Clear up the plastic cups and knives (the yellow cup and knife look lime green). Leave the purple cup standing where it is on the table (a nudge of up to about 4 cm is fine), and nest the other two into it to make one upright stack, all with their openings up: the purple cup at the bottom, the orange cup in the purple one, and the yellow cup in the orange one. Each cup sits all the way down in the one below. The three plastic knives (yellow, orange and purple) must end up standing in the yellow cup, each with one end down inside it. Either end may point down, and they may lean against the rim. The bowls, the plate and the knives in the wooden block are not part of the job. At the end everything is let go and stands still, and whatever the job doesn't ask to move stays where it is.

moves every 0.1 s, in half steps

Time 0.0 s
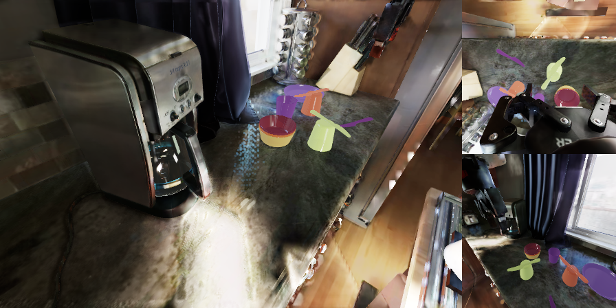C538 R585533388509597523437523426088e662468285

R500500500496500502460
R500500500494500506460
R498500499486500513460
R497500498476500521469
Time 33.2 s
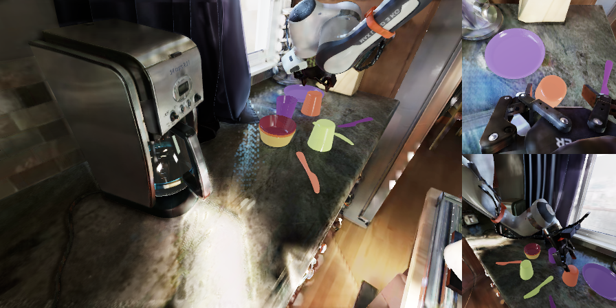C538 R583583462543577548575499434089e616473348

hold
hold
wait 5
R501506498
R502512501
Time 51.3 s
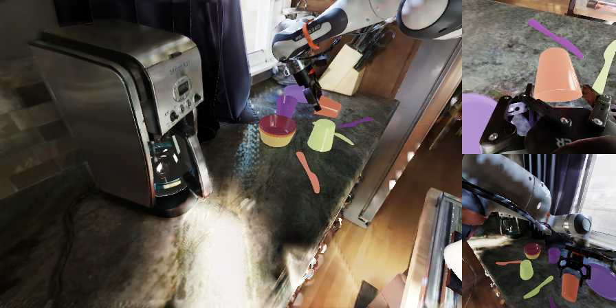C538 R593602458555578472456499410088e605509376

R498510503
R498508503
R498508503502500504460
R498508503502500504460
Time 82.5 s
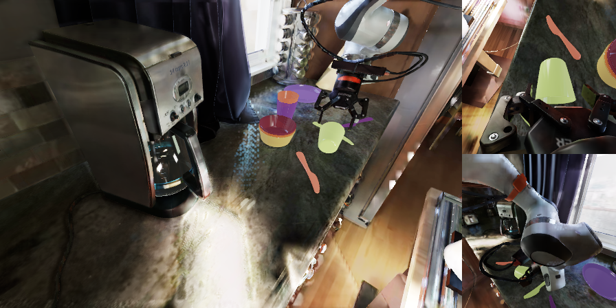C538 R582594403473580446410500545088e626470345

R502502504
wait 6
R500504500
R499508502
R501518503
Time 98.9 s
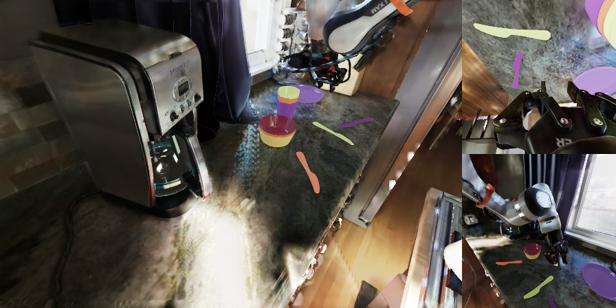C538 R589577447537589529439500579044e622467338

R567520492485506519500
R568522490484508521500
R577526491482510524500
R564520493486506520500
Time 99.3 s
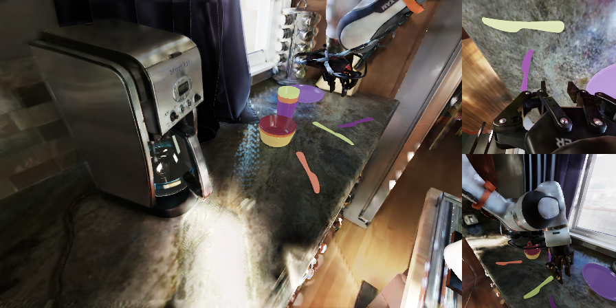C538 R600581447530593520444500583044e626466337

R565522495486506520500
R566524494485508522500
R573528493484510523500
R559522497489506519500
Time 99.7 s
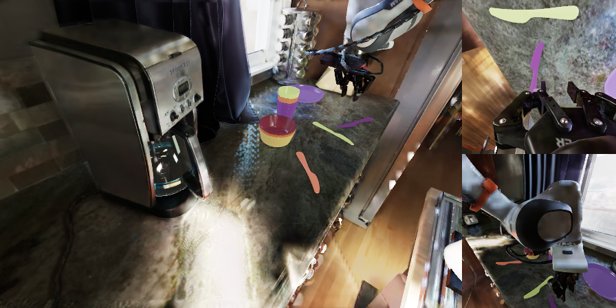C538 R611585446522597512448501586044e629466338

R561524498491506520500
R561530498489508524500
R565534498488508525500
R556530502491506520500
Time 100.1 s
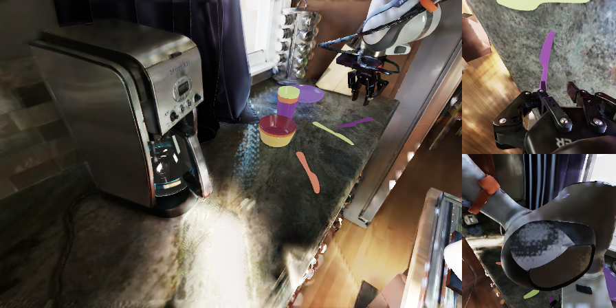C538 R622589445512599506453500588044e632466338

R549532507492506518500
R534536508493506517500
R527538509493504517500
R524536511493502512500
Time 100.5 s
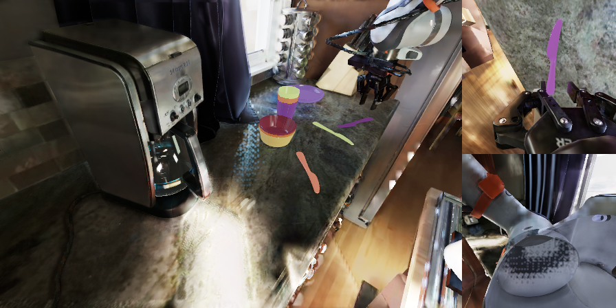C538 R628593444505600502457500590044e633467340

R515528513495500509500
R508524514498500508500
R502522517499500506500
R502524517499500506500
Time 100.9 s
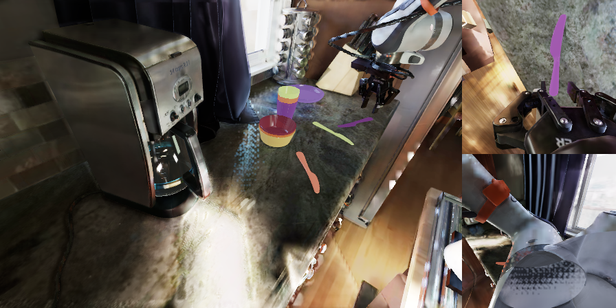C538 R630596443503600501458501591044e634467342

R503526515499500506500
R503524515499500506500
R503524515
R500522516
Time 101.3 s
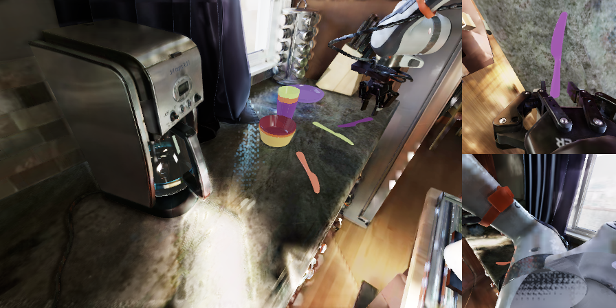C538 R631598443502600500459500591044e634468344

R498518515
R498514515
R498510515
R498508515
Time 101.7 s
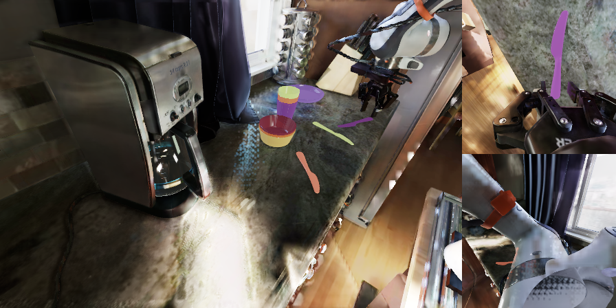C538 R631600444502600500459500591044e633468345

R498506515
R499506513
R499504513
R499502511
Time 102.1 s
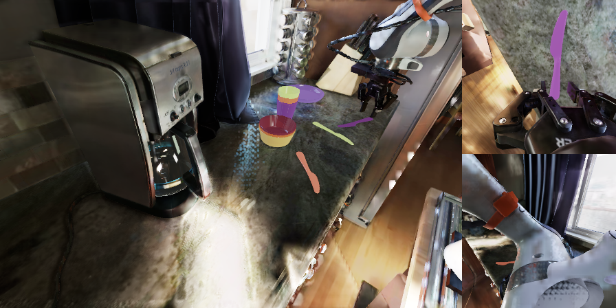C538 R631600444500600500459500591044e633469345

R499502511
R499500511
R499500511
R499502511
R500502509
R500502509
R500502509
R500500509
R497500510
R498502508
R498502508
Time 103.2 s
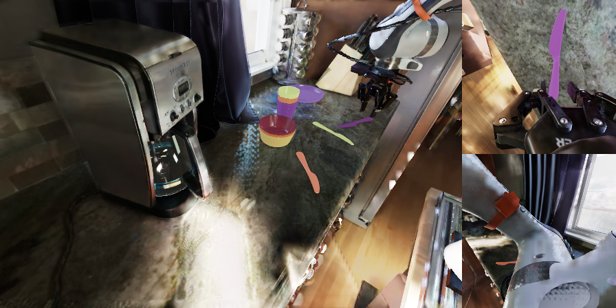C538 R631600445500600500458500591044e633469346

R497502505
R497500505
R497500505
R497500505
R497500505
R497500505
R497500505
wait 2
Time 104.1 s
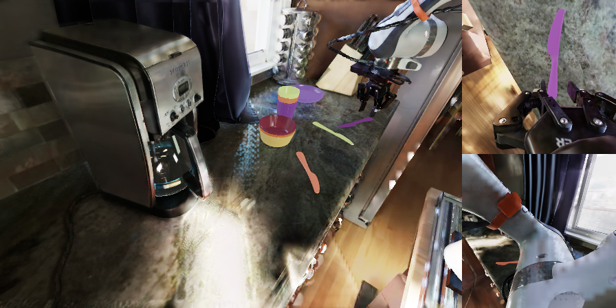C538 R631601446500600501458499591044e633469346

hold
hold
hold
R501506498
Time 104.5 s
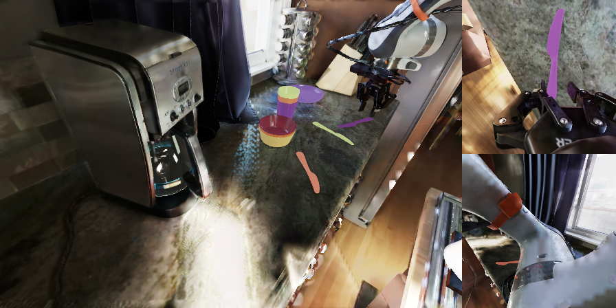C538 R631601446500600501458499591044e633470347

R501512498
R501520498
R501528498
R502528501
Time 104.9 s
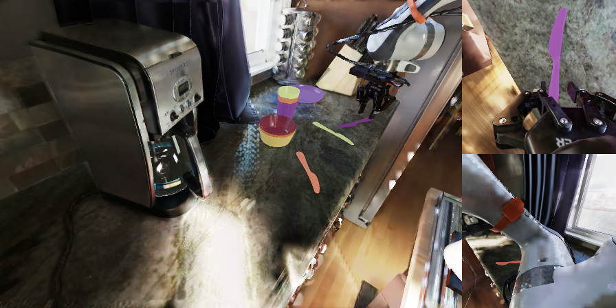C538 R631603445500600499458501591044e633470348

R501528503
R501524503500500500491
R501518503502500501491
R500514504503500499486
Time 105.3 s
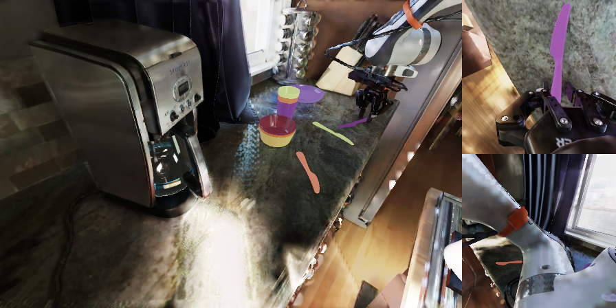C538 R631607445500600499458501591035e632471350

R500510504503500499493
R498508503503500499494
R499506502
R499504502
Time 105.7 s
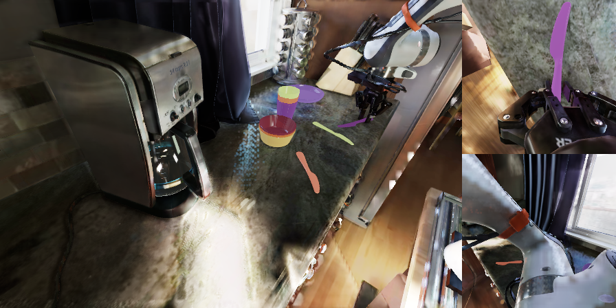C538 R631608445500600499458501591028e632472351

R499504502
R499504502
R499504502
R500504500
R500504500
R500504500
R500504500
R500504500
R500504500500500500472
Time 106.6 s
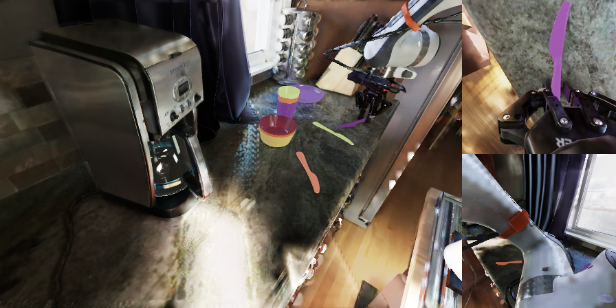C538 R631608446500600500458500591027e632472351

R500504500500500500472
R501504498500500500475
R500500496500500500483
R500500496500500500483
R500500496500500500483
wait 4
R500484496
R500470496
R489432499507494488490
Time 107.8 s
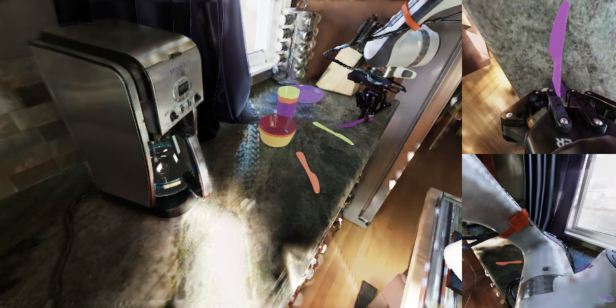C538 R631607446501600500458500591018e632471350

R478394499512490475490
R454366497518488464490
R433352489520488461490
R419356484522488457490
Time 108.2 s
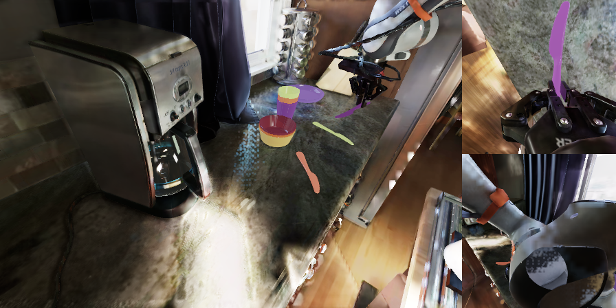C538 R623591449517598511449499586018e630467341

R418362483525488457490
R416372486525490457490
R414378493527490456490
R411382502530490455490
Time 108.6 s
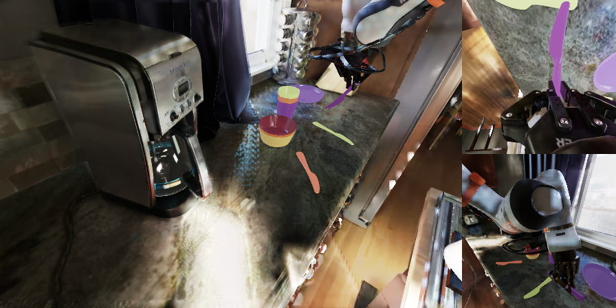C538 R609576447532592523442500582018e629464333

R407384509532490456490
R403388514534490457490
R401388517535490458490
R396394521537490459490
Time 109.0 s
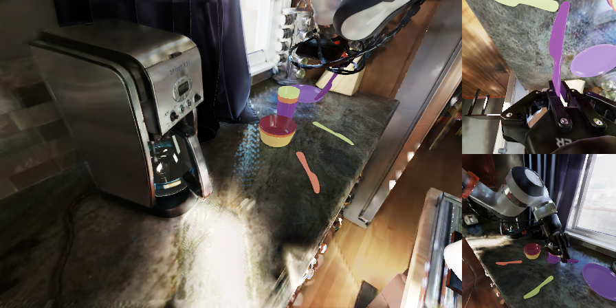C538 R590559447548577542434500575018e625464330

R391400525538490457490
R397414527535492462490
R406428527534494469490
R417438529532496472490
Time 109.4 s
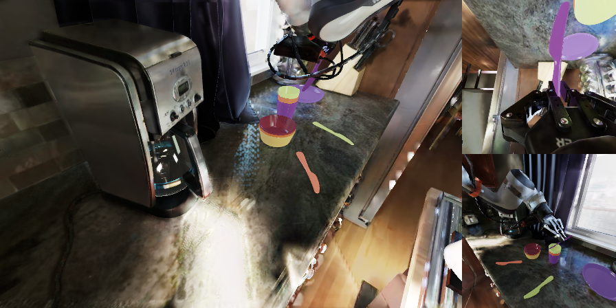C538 R574548448556560557428501569018e618466331

R446452527525500480490
R451458525522500482490
R455460523521500484490
R456460521521500487490
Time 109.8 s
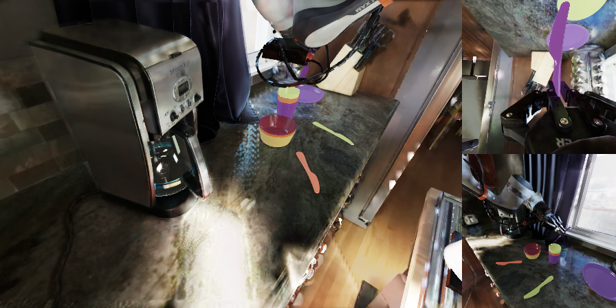C538 R566544450559550564425502567018e613469334

R459464516520502489490
R470470513517502491490
R474476513516502493490
R479482513516502493490
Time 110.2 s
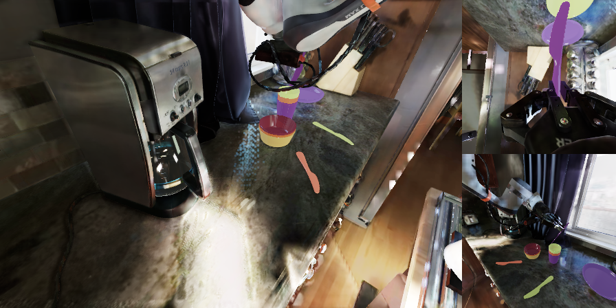C538 R561543450559545567424502565018e610470335

R481484512516502493490
R481486510516502493490
R485486510513504494490
R491486508512504495490
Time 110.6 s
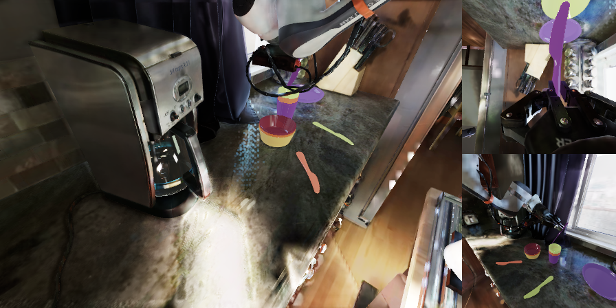C538 R559544451559541569424502565018e607472337

R495488509511504497490
R497486510510504499490
R498486508510504499490
R498482508510504499490
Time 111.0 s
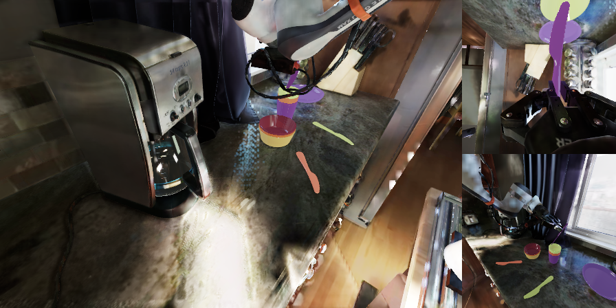C538 R558545451560541569424503565018e606472337

R498480508510504499490
R498480508510504499490
R499480506510504499490
R499480506510504499490
R499480506510504499490
R499480506510504499490
R499478506510504499490
R499484506507504499490
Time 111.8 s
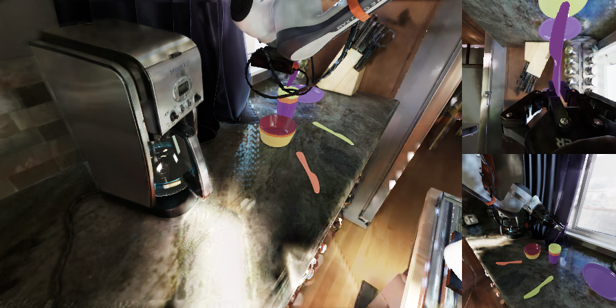C538 R558544451561539569424501565018e606472337

R497490505
R500496504
R501498503
hold
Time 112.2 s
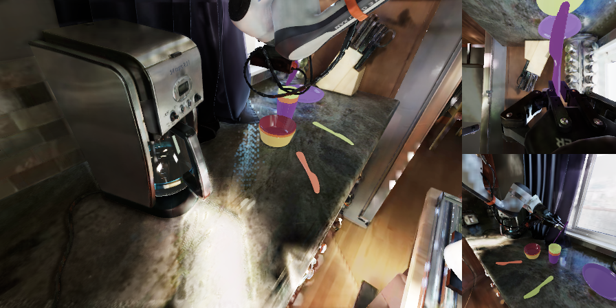C538 R558543452561538569425500566018e606473338

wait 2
R502504501
R502510501
R502526501
R503542499497500501490
R503560499
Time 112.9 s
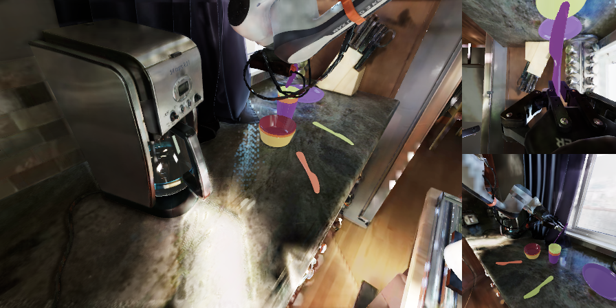C538 R558546452562537569426500567018e604474339

R503572499
R503580499
R500584500
R499582502
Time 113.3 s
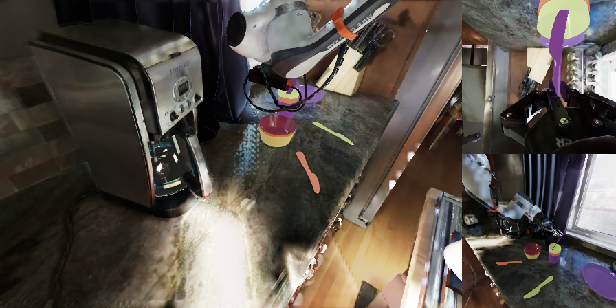C538 R558556451563537568427501568018e601477341

R499580502498494503490
R499560502498494503490
R501542503498494503490
R501526503498494503490
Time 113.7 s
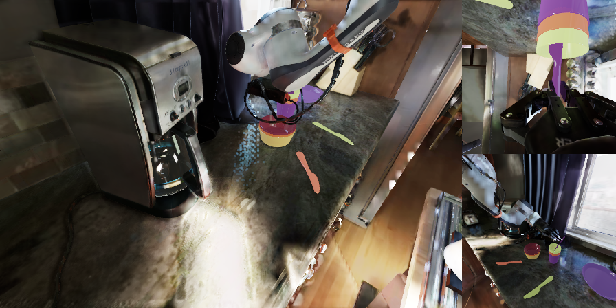C538 R558565451563536568426501568018e599479344

R501516503497494505490
R502510501497496505527
R503510502497496505527
R503508502497496505527
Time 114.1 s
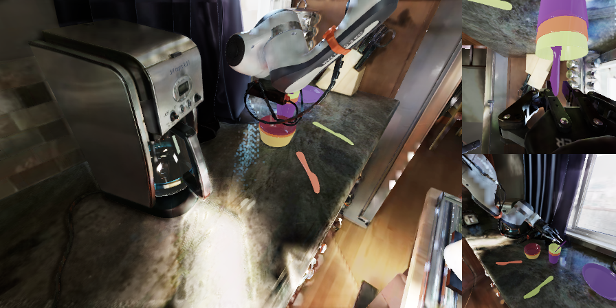C538 R558565451563537568426501568026e599480344

R503508502497496505518
R503508502497496505510
R503508502497496505500
R503508502497496505500
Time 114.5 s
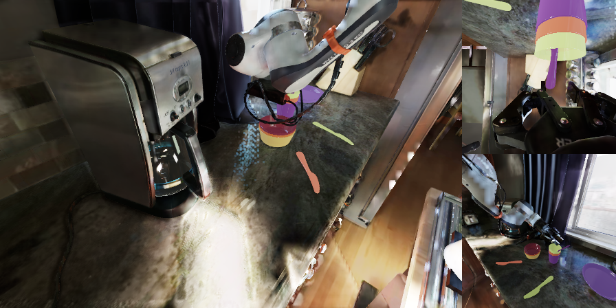C538 R557565451563537569426501567045e599480344

R504508500
R506504497
R506500494
R504496493
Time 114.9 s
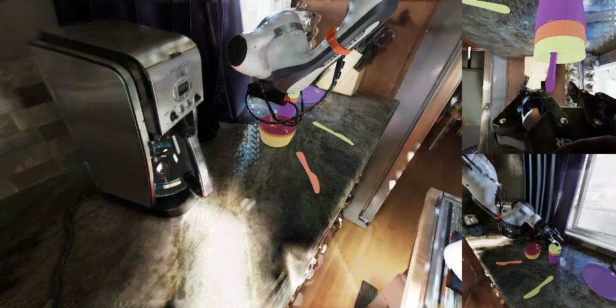C538 R558567452562538569425500567045e599479344

R504494493
R496482486
R490470478
R486460471496496502500
R486456464494492503500
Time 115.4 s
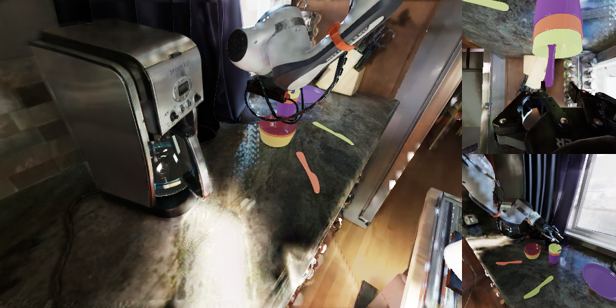C538 R556563451560539570425498566045e601478342

R504474461484482507500
R522494462477472512500
R541510464471466514500
R557518465467464513500
